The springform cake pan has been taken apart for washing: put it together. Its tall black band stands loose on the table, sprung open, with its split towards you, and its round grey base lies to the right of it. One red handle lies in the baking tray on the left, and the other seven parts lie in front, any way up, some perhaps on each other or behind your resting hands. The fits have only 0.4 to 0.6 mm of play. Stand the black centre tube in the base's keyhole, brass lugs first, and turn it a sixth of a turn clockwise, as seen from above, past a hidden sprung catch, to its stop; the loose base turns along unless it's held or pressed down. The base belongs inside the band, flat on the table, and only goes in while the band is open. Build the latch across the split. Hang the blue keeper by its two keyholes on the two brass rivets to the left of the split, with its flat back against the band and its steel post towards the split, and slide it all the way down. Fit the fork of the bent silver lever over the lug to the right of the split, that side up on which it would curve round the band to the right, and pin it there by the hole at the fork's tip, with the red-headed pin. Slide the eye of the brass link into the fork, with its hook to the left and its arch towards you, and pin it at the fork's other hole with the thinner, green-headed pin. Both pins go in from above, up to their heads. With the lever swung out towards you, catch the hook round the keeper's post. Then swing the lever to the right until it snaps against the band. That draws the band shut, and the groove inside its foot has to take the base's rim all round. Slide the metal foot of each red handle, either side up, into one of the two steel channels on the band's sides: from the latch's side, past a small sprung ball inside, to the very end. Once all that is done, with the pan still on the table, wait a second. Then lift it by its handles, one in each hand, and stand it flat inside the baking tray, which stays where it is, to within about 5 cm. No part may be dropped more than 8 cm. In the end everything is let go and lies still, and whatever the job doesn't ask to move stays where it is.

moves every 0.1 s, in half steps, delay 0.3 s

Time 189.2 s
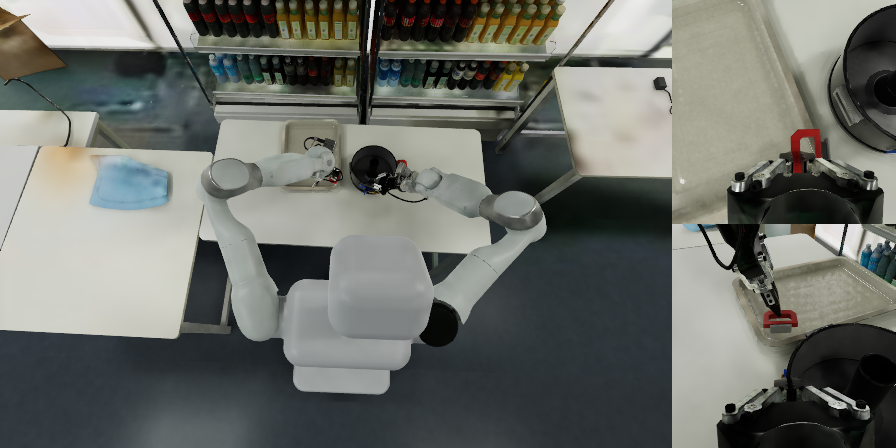C571 R522808399429564529538501592006e614699320 L491809409512594531595498469011e420688343

L516496493502478500491e486556509
L527500487500480496491
L522498489500486498491
L518498493500486500491e498544506
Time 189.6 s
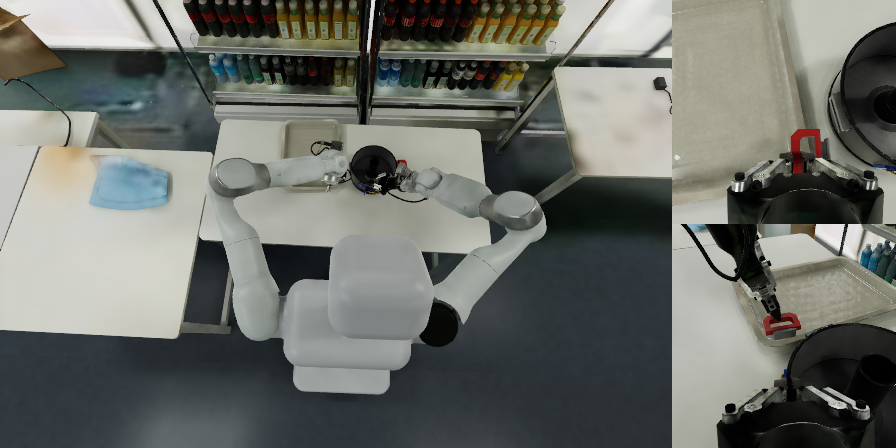C571 R522808399429564529538501592006e614699320 L495808407504594533599501486011e423691345

L516498493500484500491e494556506
L522500491500484496491
L516498495502486498491
L510498498500494500491e502530502
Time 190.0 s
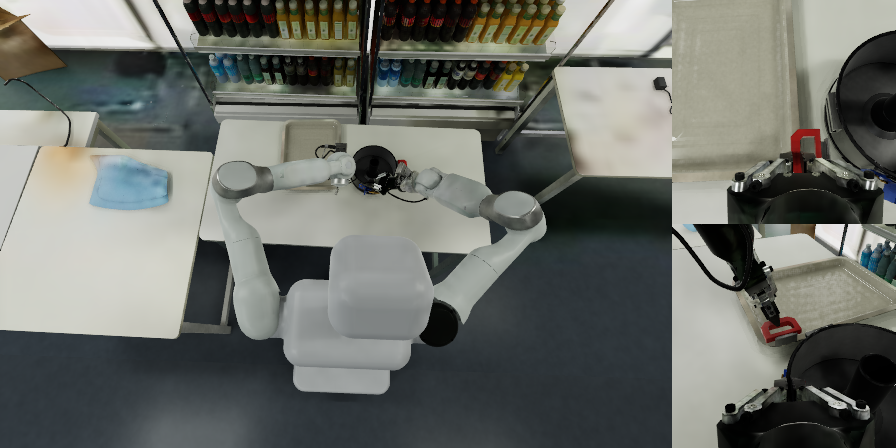C571 R522808399429564529538501592006e614699320 L499807405500594534600501497011e423698346

L506500500e496528500
hold
hold
hold
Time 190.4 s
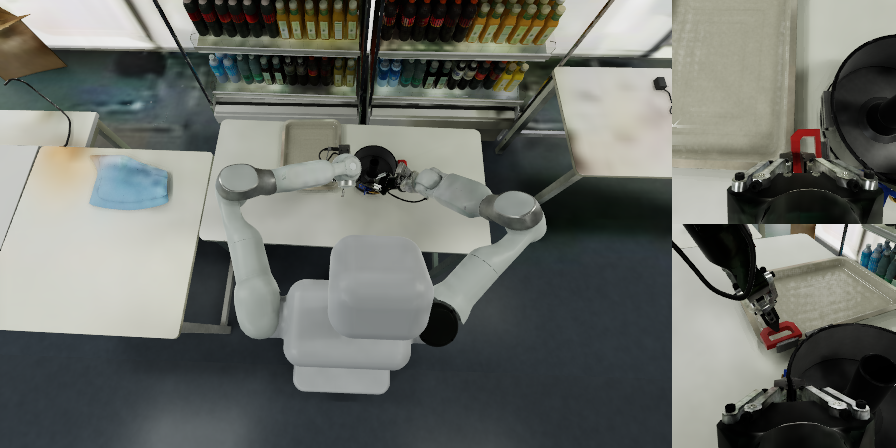C571 R522808399429564529538501592006e614699320 L501807404498594534600500504011e424704347

hold
hold
hold
hold
L500500506
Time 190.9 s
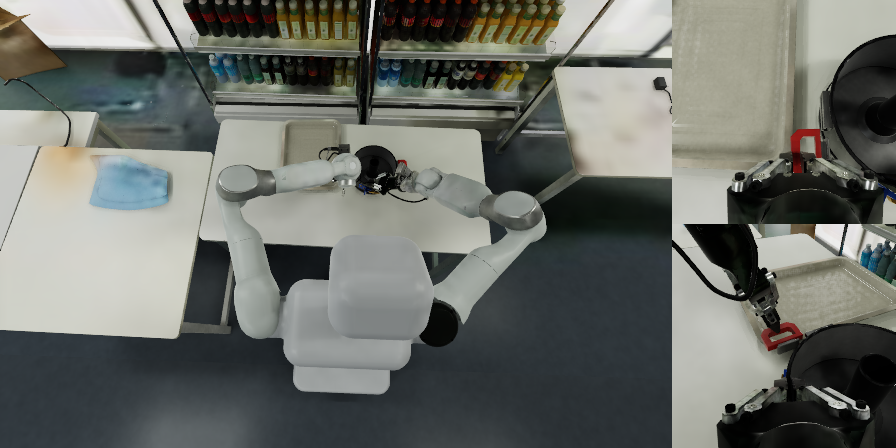C571 R522808399429564529538501592006e614699320 L501807404499594534600500504011e424706347

L500500510500502502491
L503500514e494536500
L507500512500504500491e492544498
L506504506
L500502510
L501500514
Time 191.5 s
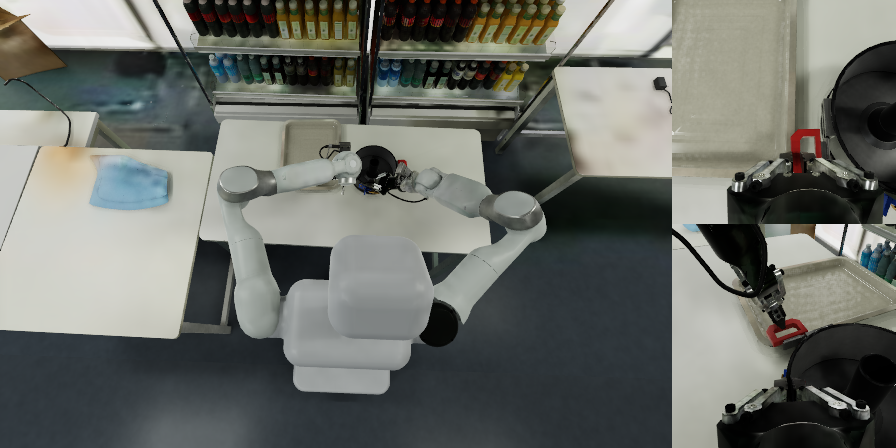C571 R522808399429564529538501592006e614699320 L501807407498594534600502503011e424708347

L501500516e500526500
L499500514e498530498
L499502512
L497500514
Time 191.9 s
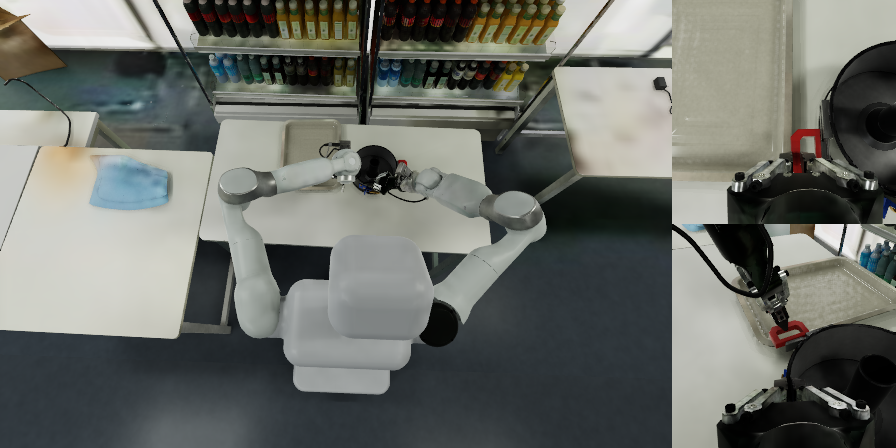C571 R522808399429564529539500592006e614699320 L502807408499594533600501502011e423712347

L497500514
L497500514
L497500518e504518500
L497500516e502520500
